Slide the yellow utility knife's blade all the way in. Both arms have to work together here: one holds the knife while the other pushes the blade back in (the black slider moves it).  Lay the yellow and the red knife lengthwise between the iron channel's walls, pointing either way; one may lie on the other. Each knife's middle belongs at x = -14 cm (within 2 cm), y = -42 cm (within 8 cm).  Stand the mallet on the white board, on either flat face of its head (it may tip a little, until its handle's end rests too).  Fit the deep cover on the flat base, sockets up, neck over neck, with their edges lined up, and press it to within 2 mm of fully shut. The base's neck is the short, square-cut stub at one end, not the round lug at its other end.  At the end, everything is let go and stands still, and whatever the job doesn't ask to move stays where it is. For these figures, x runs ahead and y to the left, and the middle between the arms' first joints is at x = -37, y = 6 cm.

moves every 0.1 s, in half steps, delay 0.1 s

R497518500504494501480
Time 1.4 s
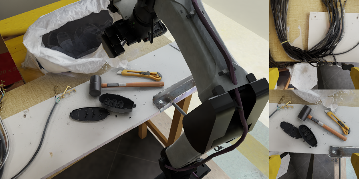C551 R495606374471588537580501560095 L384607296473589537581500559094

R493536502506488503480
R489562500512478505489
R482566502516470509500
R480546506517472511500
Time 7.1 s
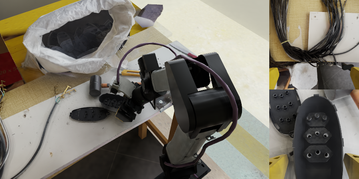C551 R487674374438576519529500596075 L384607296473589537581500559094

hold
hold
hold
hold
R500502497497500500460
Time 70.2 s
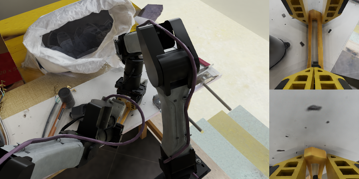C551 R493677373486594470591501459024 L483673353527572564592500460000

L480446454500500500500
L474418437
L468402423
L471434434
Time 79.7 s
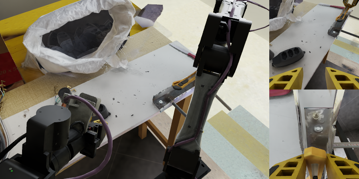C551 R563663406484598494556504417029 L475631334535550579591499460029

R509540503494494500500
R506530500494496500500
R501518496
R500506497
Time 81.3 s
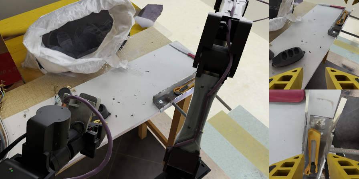C551 R565660408491600499570506428031 L475631334535550579591499460029

R493488540509444487505
R494500541507444487505
R494508538505442488500
R496510540505442488500
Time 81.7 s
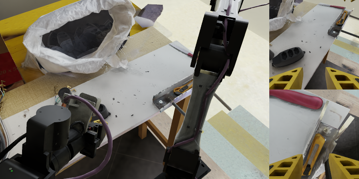C551 R565658412496600501586504449035 L475631334535550579591499460029

R496506543507442487500
R496502545509442487500
R495502547509442487500
R495504547509442487500
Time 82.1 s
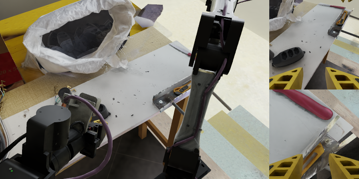C551 R565660416501600502597500474035 L475631334535550579591499460029

R496504548509442487500
R496506548508442488500
R496504548508442488500
R495504550509442487500
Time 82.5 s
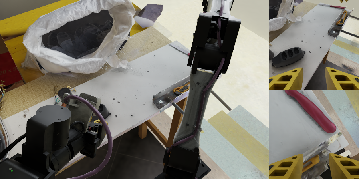C551 R565662421505600505600495500035 L475631334535550579591499460029

R492504547509442487500
R492504550509442487500
R492506550508440488500
R493506551508440488500
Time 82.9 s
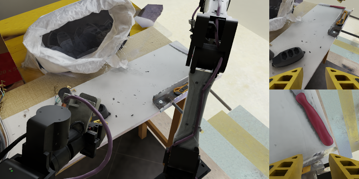C551 R566663425508599508596490527035 L475631334535550579591499460029

R492502541508456491500
R490500540508460491500
R489498539508462491500
R489500539507462493500
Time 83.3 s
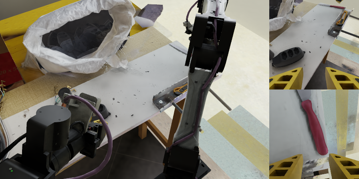C551 R566665428510599510587486547035 L475631334535550579591499460029

R489502539507462493500
R489502539508464494500
R489500539508464494500
R488498536508470494500
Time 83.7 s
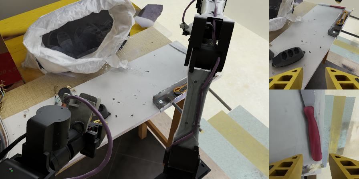C551 R566666431511599513578483560035 L475631334535550579591499460029

R488498530507478496500
R488496524507486498500
R488496522506492500500
R487496520506494500500
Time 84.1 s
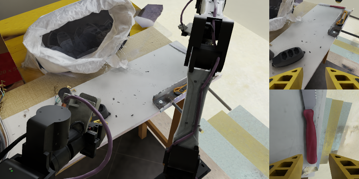C551 R566666432512598515572481567035 L475631334535550579591499460029

R487496520506496500500
R488496516
R490498510
R497500506
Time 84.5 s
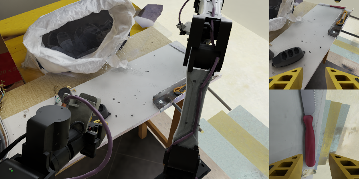C551 R565666434512598517570480568035 L475631334535550579591499460029

hold
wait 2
R507512490497504503500
R514522483496508504500
R512524481496506504500
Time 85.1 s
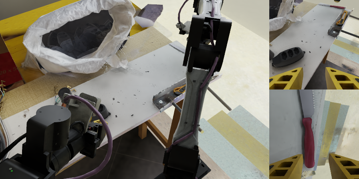C551 R565666435512598517570479568035 L475631334535550579591499460029

R508534483493506504500
R508534486492506503500
R508534488493506502500
R507528487494506503500
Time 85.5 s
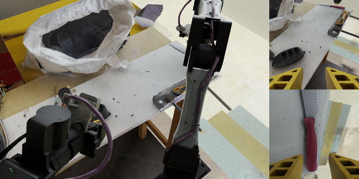C551 R565669434511598515571481568035 L475631334535550579591499460029

R508524488494506503500
R507524487494506503500
R507528487493506502500
R507528487492506503500
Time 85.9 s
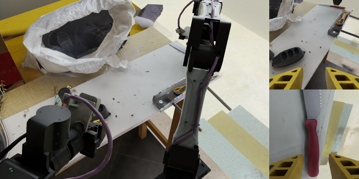C551 R565672434511598514571482569035 L475631334535550579591499460029

R508528488492506503500
R507520490494506503500
R508508491
R508498494
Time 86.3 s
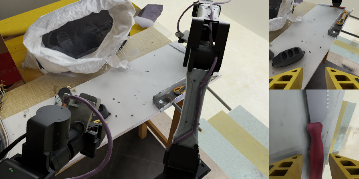C551 R565676434510599511571485569035 L475631334535550579591499460029

R508496494
R508496494
R508496494
R507496493
R505496494
R501496496
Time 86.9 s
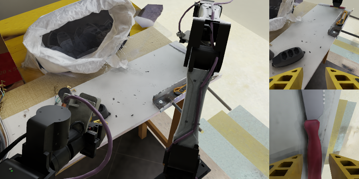C551 R566676433510599511572485567035 L475631334535550579591499460029

R497498497
R497496497
R497496497
R497496497
R497498497
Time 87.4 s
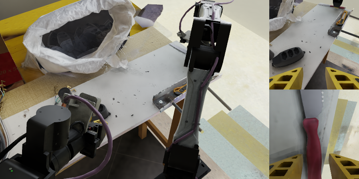C551 R566676433510599511573485567035 L475631334535550579591499460029

hold
R499496499
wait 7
R499498499500498500465
R499498499500498500465
R500496500501498499481
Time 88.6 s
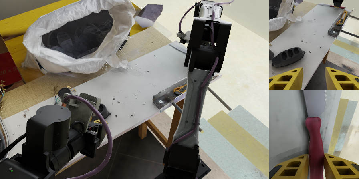C551 R566676433510599510573486567020 L475631334535550579591499460029

R501496501501500499481
R502496504501500499481
R503470506
R503442506
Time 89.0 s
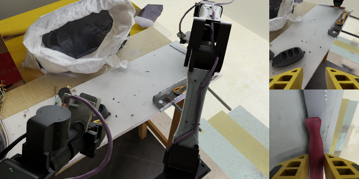C551 R566676432510599510573486567020 L475631334535550579591499460029

R500410497503510500490
R495394490501518501490
R488418469499534504490
R482444458496546507490
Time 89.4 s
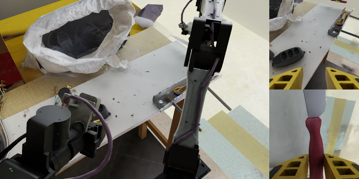C551 R566664433510599512576485564020 L475631334535550579591499460029

R480474448495554509490
R477494451495558509490
R476504456496560507490
R475502463499562507490
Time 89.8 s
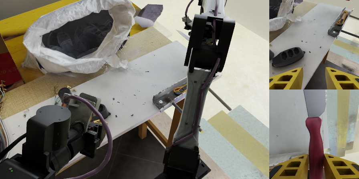C551 R564658425509599507589489544020 L475631334535550579591499460029

R475498468502562504490
R477494475504562504490
R478496477506562503490
R478498477504562504490
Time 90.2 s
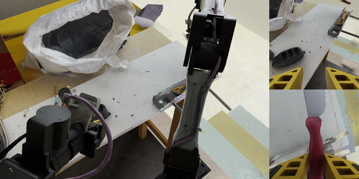C551 R560658417507600501598493518020 L475631334535550579591499460029

R477498475504562504490
R477498475506562505490
R477500475504562504490
R475498477504560504490
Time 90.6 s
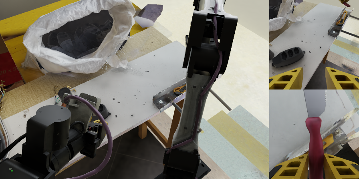C551 R557658410505600498599495489020 L475631334535550579591499460029

R477500478504560504490
R475500477504560504490
R477500475504562504490
R477500475504562504490
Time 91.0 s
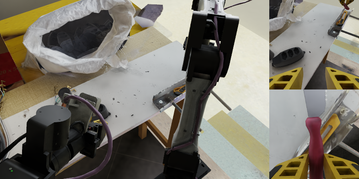C551 R553658404502600497592497462020 L475631334535550579591499460029

R477500475504562504490
R477502475503562506490
R478502477502560504490
R478504477502560504490
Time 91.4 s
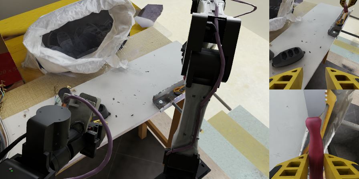C551 R549657398498600497578500437020 L475631334535550579591499460029

R480522481503554503490
R483534486501546501490
R490532499503532500490
R498530511504520498490
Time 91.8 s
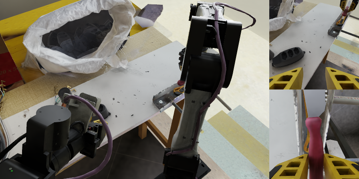C551 R546659392495600496560500420020 L475631334535550579591499460029

R501528517506512497490
R502530515506506497490
R502530513
R502528513
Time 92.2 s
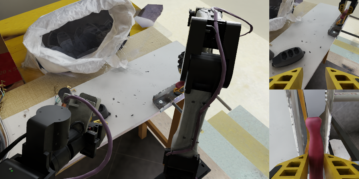C551 R546663392494600498555501417020 L475631334535550579591499460029

R502528513
R502524513
R502526510
R502528510
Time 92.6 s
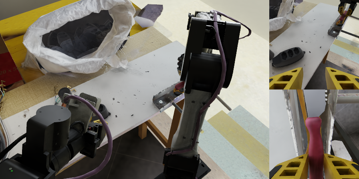C551 R546665393495600499555502417020 L475631334535550579591499460029

R500528508
R502524507
R502522507
R500520506
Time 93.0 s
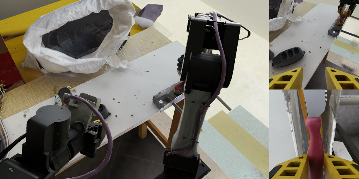C551 R546667393495600500555503417020 L475631334535550579591499460029

R500520506
R500520503
R500518503
R500516500
